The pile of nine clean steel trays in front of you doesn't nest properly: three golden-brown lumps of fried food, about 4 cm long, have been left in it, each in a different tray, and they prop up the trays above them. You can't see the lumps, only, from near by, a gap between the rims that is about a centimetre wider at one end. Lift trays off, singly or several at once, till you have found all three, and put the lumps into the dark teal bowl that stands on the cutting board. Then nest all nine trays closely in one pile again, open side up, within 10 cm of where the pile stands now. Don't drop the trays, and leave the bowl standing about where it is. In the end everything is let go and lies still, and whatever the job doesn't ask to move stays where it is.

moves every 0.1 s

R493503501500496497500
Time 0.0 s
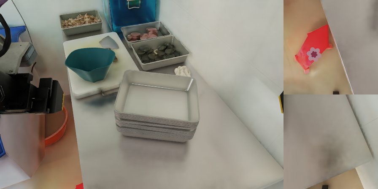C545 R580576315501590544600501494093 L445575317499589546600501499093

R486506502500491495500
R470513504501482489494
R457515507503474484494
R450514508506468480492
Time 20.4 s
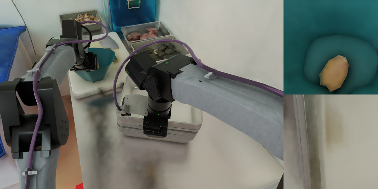C545 R510619338501594533516467593068 L445619411493572569600505506045

R498517493493498504500 L507477499
R501515492493498502500 L507463490503501500500
R503514491492498501500 L506450482504501500500
R504515490492498501500 L506433471506501500509
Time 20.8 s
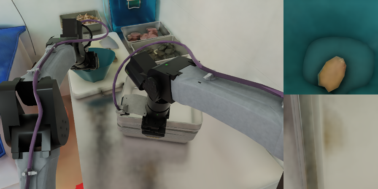C545 R509620338499594533517467593068 L446617409493572569600505505046

R504515490492498501500 L506417461508501501509
R504514491493499500500 L506418464509501501508
R503509494495499500500 L505430470508501500500
R501506495496499500500 L505458479504501500500
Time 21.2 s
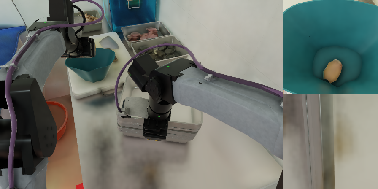C545 R510622337497596529516471595068 L446596402493565576600505506056

R502505496497499499500 L505483484
R502505497 L504494487
R503504497 L504492488
R503504497 L504488489
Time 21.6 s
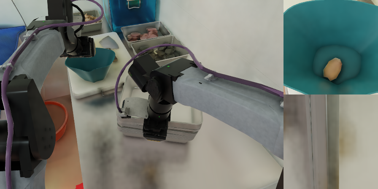C545 R509622337496596529515472595068 L446596401493565575600505506056

R503504498 L504488489
R502503498 L504488490
R502503499 L504487493
R502503499 L503488496
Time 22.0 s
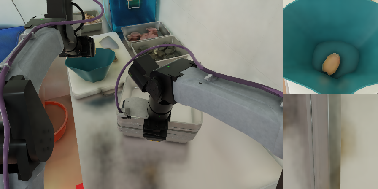C545 R509622336497596528515472595068 L447594399493566575600505505056

R501503499 L501493498
R501502499 L500499500
R501502500 L500502501
R501502500 L500502501
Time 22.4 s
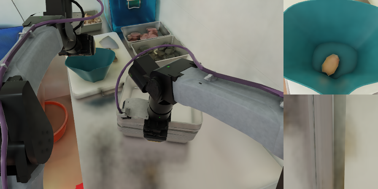C545 R510622336497596528515473595068 L447593398493566575600505505056

L500502502
L500502502
L500501502
L500502502
L500501502
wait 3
R500502500499501500460
R500502500499500500460
R500501500500500500460
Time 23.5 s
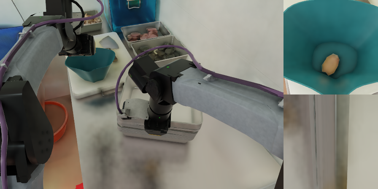C545 R510623336497596527515473595024 L447593398493566575600505505056

R500499501500500500471
R499499501500500500482
R499498502501500500491 L500503501
R498498503502500501491 L500504501
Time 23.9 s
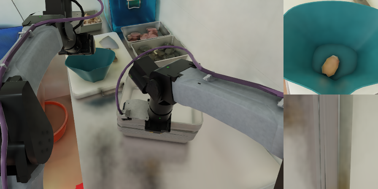C545 R510623335497597526515475596010 L447592398493565576600505505056

R499498503501500501491 L500504500
R499498502 L500504500
R499498501 L500504500
R499498501 L500504500
R499498501 L500504500
R499498501 L500503500
R499498501 L500504500
R498493504502500500491 L500503500
R497488507 L500503500
R496482510504500501491 L500503500
R495477512505500501491 L500503500
R495465513507500501491 L500503500
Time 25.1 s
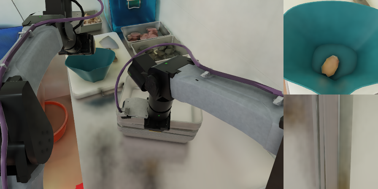C545 R510622336498597523515477596010 L447592398493565576600505505056

R494453514509500502491 L500503500
R495439514512500502491 L500503500
R495426515515500503491 L500503500
R499417511519502503491
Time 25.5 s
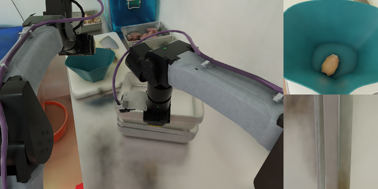C545 R509614336500598520515480597010 L447593398493566575600505505056

R502414508521503503491
R517431489521509501491
R532444471520515500491
R543453455520519500491 L507502497500504501500
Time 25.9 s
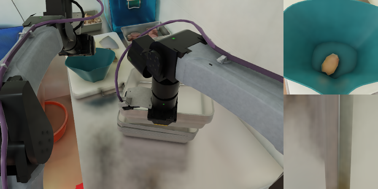C545 R515609328505598519519480596010 L448593398494566575600505505056

R547452451522522502491 L514504493499508501500
R546452457525523503491 L532509482497519503500
R546458460526524502491 L549505473498528504500
R546465461525525500491 L564498464499537505500
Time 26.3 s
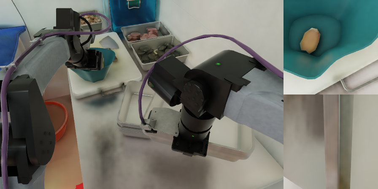C545 R528605307510597521536477590010 L456608392505575566599506486056

R548471459523525499491 L572485460501542504500
R550475459522525498491 L573476460503544504500
R553478458521525497491 L572480456502545504500
R548478469520521496491 L571491450498545505500
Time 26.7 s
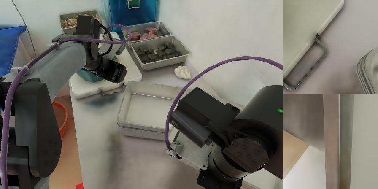C545 R539604289514596523553473580010 L479610383529576558584509446056

R541479480519518495491 L570499446495546505500
R531481496517512494491 L569502444493546505500
R523483506517508494491 L567505444492546505500
R518483511517504494491 L563507449492543505500
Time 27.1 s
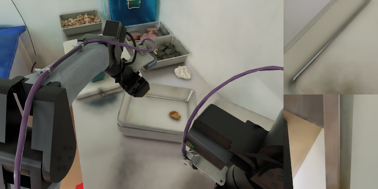C545 R543604284516596522562472573010 L502612370546581537550510414056

R517483512516503494491 L560513451491541505500
R517483512516502494491 L544512457490533505500
R517483512516501494491 L530508464491525504500
R517484512515501493491 L512499474493515502500
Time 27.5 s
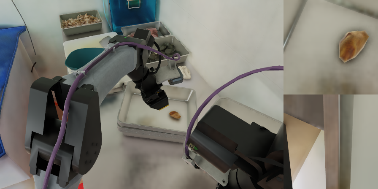C545 R544602284515595526563470572010 L518618360551585516519507402056

R515487512513501493491 L502494481494508501500
R513491512510501492491 L498492486495504500500
R511494510508501492491 L498492489496502500500
R509495509506500494491 L498493490495501500500
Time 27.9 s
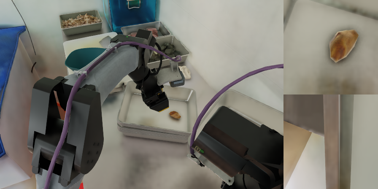C545 R546600285518593532563464569010 L518618359551585514515507401056

R507496507505500495491 L498493490495501500500
R505497505503500496491 L499493491496500499500
R503498503502500498491 L498497492496500500500
R502499502 L498500494497500500500
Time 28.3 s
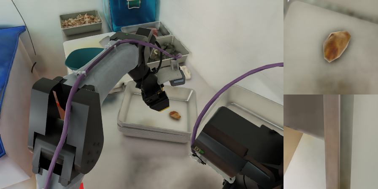C545 R547600287521591535562459567010 L518617357551585511514504401056

L499499496
hold
hold
L500498501
L500498501
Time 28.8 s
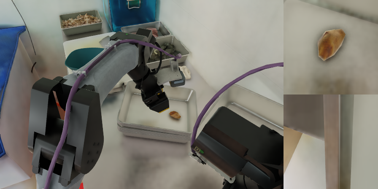C545 R547600287522591535562459567010 L518617356551585510514503401056

hold
hold
hold
hold
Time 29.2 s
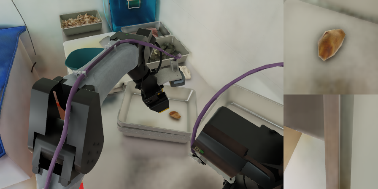C545 R547600287522591535561459568010 L518617356551585510514503401056

hold
L503506502500503499500
L507512503500507499500
L515528505500515497500
L521544507500522496500
L521549502498521497500
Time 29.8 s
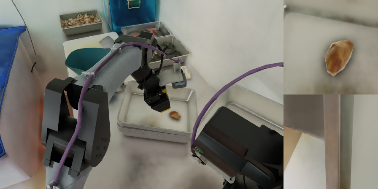C545 R547600287522591535561459568010 L522623360555583505502505400056

L520544497498517498500
L519531492498511499500
L520522494500508498500
L520520496501505498500
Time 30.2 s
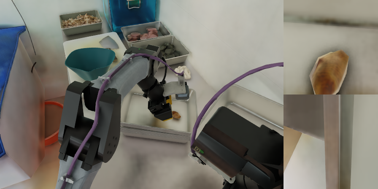C545 R547600287522591535561459568010 L526632358556583497492503400056

L518523498500503499500
L512522500500502499495
L508522499499501500495
L504519498498501500492
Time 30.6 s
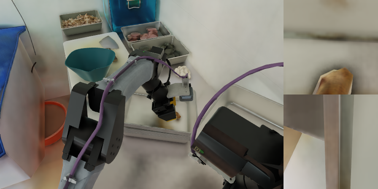C545 R547600287522591535561459568010 L529633359557582499490505401050

L503518497497501501492
L503518497497501501492
L503518497497500501492
L503514497498500501492
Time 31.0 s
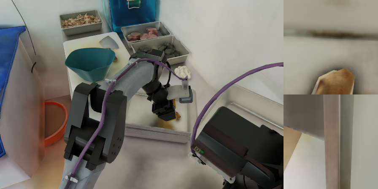C545 R547600287522591535561459568010 L529636358557582497489504401038

L502508497499500500492
L502503498499500500492
L500501500500500500492
L500500501500500500492
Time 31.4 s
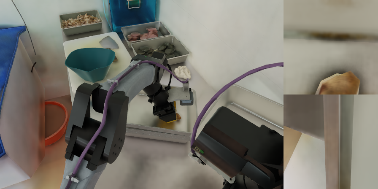C545 R547600287522591535561459568010 L530638358556582496489503401030

L500500500500500500492
L500500500500500500495
L500500500500500500506
hold
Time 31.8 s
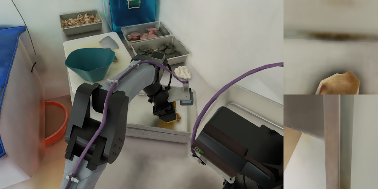C545 R547600287522591535561459568010 L530638358556582496489503401030

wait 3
L494492501500498500500
L489485502500497499500
L478469503500494499500
L469452503501491499500
L457438507502487498500
L450425509504483498500
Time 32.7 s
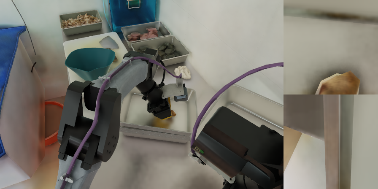C545 R547600287522591535561459568010 L523632360557582500496502400030

L442425517506474497500
L437434521506466496500
R494500507500498500491 L432447529506459495500
R489499514499496501491 L430453540509454495500
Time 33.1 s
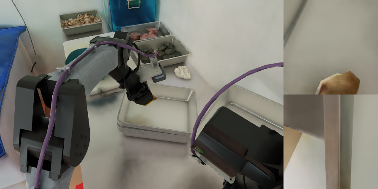C545 R547600287521591535561459568010 L505619364558580518528501404030

R476498532498490502491 L429454547512451496500
R462497550498484503491 L428452549513449497500
R448494565499479506491 L427447551514448497500
R440492573501475509491 L425444551515448497500
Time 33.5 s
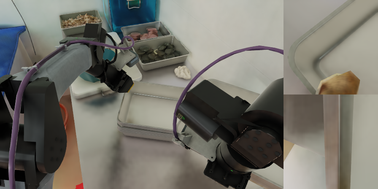C545 R541600298520593530552464577010 L486613377546577544568502427030

R437491574501474511491 L422444549515447498500
R438490574501474511491 L419444546515446498500
R438490574501474512491 L419440545515446498500
R437489574502474513491 L418434546517447499500
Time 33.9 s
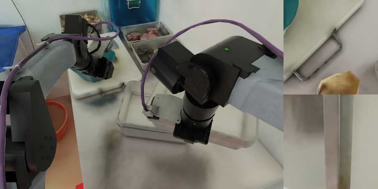C545 R527600318510596527535471589010 L466607388521575563594502466030

R440492568503475514491 L430438541517455500500
R443494562503477514491 L441457532513463500500
R456501542503483513491 L458479519507474501500
R468507527503488512491 L469487512505482502500
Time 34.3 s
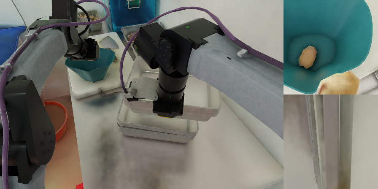C545 R515602333502596526519474595010 L454598397504569572600501494030

R478503514503493511491 L476484507505488503500
R481499513504496511491 L478479506506490504500
R480495515505497512491 L479478505506491504500
R480494515506498513491 L480479505506492505500
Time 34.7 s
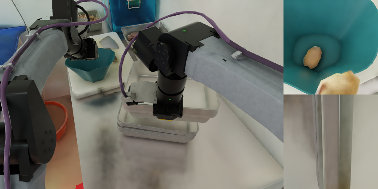C545 R516604332503597524516476596010 L453597398500568573600501499030

R480494515506498513491 L482483504505493504500
R480493515506498513491 L487488502503495503500
R480491516506498512491 L493490502503497502500
R481490515507498511491 L498492501
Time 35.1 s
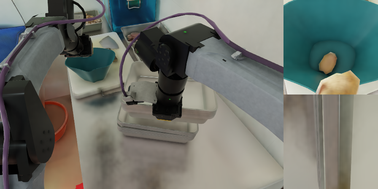C545 R514605333499597523516477596010 L448594398494566574600505504030

R483490513507498509491 L501496500
R487491512506499507491 L502496500
R491492510505500505491 L502496500
R494493507504500503491 L502496500
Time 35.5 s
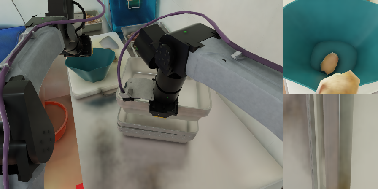C545 R511604335493596526517475595010 L448594398493566575600505505030

R497494505503500502491 L502496500
R498494503 L502497500
R498495502 L502498500
R499495502 L502498499
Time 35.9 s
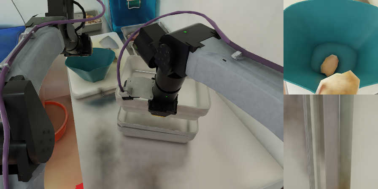C545 R511604336492596527517474595010 L448594399493566575600505505030

R499495502 L502499499
R499496501 L502499499
R499497501 L502499498
L501499499
